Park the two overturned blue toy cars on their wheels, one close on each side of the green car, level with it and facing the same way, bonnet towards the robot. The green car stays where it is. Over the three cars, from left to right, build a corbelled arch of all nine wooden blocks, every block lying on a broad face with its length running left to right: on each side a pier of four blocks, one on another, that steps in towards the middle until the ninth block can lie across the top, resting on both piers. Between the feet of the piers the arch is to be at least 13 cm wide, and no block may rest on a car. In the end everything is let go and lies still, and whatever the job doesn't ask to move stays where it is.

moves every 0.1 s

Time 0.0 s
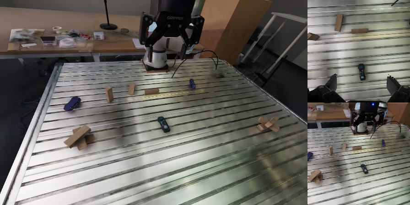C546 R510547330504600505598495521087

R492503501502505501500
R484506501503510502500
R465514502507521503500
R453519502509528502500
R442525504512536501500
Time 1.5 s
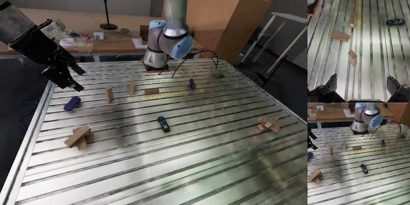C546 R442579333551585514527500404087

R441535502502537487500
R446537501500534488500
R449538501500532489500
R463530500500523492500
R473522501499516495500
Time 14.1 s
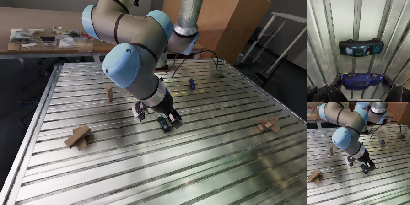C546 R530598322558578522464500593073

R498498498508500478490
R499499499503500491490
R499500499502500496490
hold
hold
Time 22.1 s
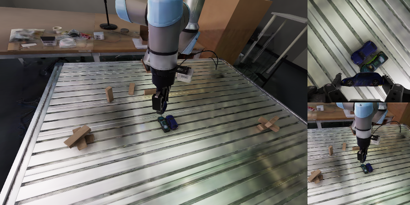C546 R516594327516599494465500406073

R468508462500449496490
R470510464500451496490
R477509473501463497490
R483507481501474499490
R492504492501489499490
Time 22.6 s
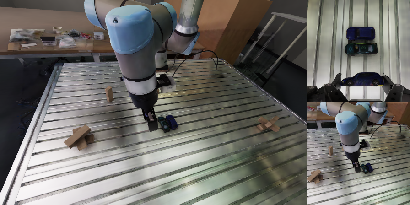C546 R504597313520598507531500405073

R497502496500495500490
hold
hold
hold
hold
R500506501
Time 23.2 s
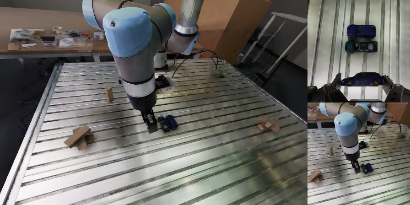C546 R503598311520598508535500406073

R500512501500501500490
R500518500
R500519500
R500516500
R500512501
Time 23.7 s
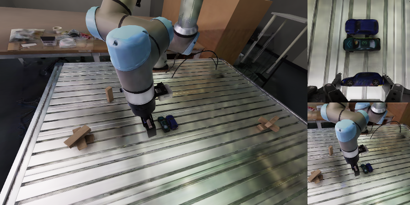C546 R503605312520598508534500406073

R500507500
R500505500
R500503500500501500514
R500502500500501500514
R500501500500501500514
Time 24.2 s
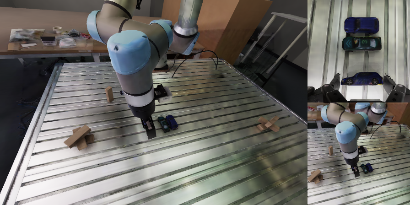C546 R503607312520598507534500406078

R500500500500500499509
hold
hold
hold
hold
R500493500499500504500
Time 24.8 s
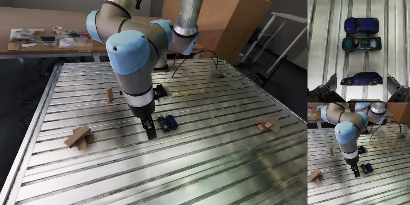C546 R503607312520598507534500406087

R501487500497500508500
R505483502492500522500
R508484503488499533500
R511487505484499545500
R511490505483499548500
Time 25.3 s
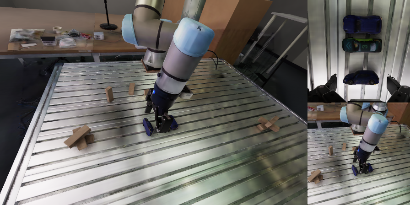C546 R506600312474596491534501406087

R511495505483499547500
R511497505484499543500
R508500504488499531500
R506500504492499522500
R502500502497500510500
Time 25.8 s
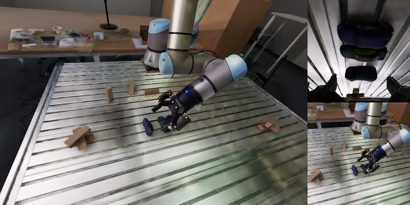C546 R509599314429566474535500406087

R502500501499500504500
hold
hold
hold
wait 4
R495505498
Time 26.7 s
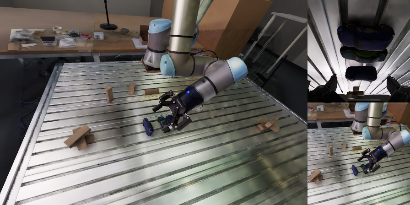C546 R509599314428564473535500406087

R489510496
R484516495
R483517494500499500500
R486515496
R489511497
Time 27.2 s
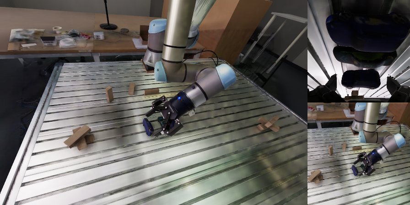C546 R503605311429564472536500407087

R494508500
R495506499
R498503500
R499502500
hold
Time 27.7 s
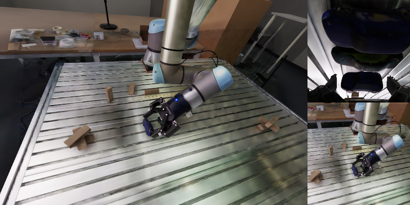C546 R501606311429564473536500407087

hold
R500501501501500500460
R500501501501500500460
R500500501500500500460
R500498500500500500460
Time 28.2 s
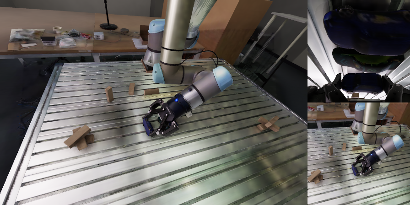C546 R501607311429565473536501407073

R501493500501500496460
R502489501503500492460
R505486502508500478490
R507487503513499467490
R510488504517499457490
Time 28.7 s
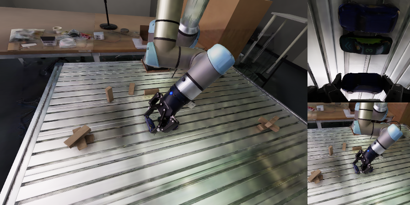C546 R504602312452586482536501407073

R511490503518499454490
R512493504519500452490
R511494504519500452490
R511495504519500452490
R511496504519500452490
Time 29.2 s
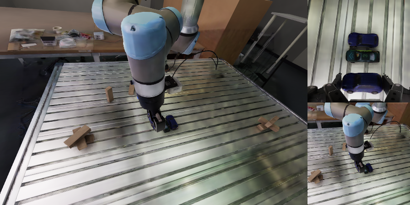C546 R509599314526596511537501407073

R511497503518500455490
R510497503517500458490
R507498503512500469490
R504499502509500478490
R502500501504500490490
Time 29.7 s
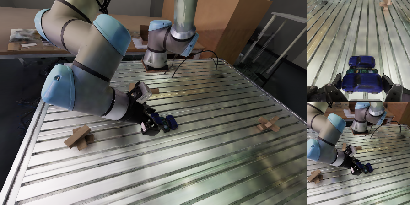C546 R513598315570565529538500407073

R500500500502500496490
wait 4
R500506501500499500490
R500512500500498500490
R500518500
R501519500
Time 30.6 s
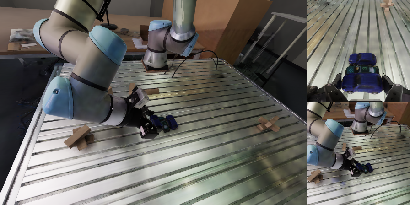C546 R512601315571564530539501408073

R500516500
R501513501
R501508501
R501506501
R500504500500499500515
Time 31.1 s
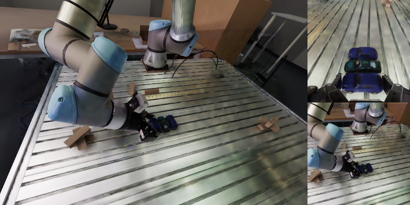C546 R512606315570564530539500408073

R500503500500499500515
R501501500500499500515
R501500500500500500510
hold
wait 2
R500490500500499500500
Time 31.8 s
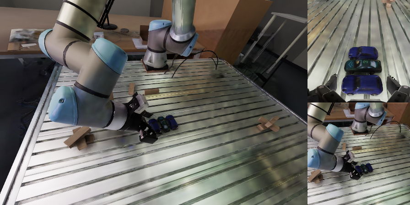C546 R512607315570564531540501408087

R499480501500498500500
R491461505499486500460
R483449510499474501460
R472452516498458501460
R466464520498450502476
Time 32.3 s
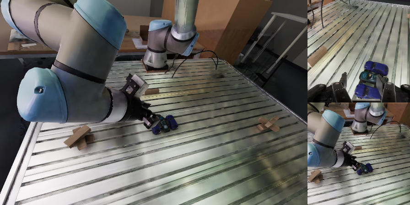C546 R506589320554565553570500429050

R462480522498444501490
R462487522498443501500
R462494521498443500500
R461496520498443500500
R461499519498443500500
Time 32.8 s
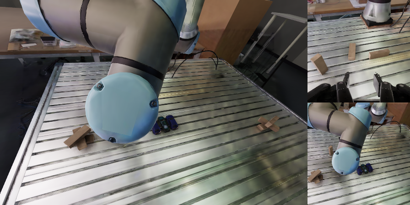C546 R490585329498568574600499503046

R461500519498443500500
R463503518498445499500
R465504517498447499500
R474506513499460499500
R482505509499472499500
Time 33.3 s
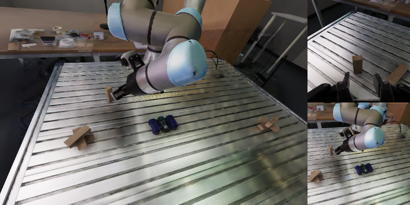C546 R473587337444570543561500579046

R492503503500487499500
R496500502500495500500
hold
hold
hold
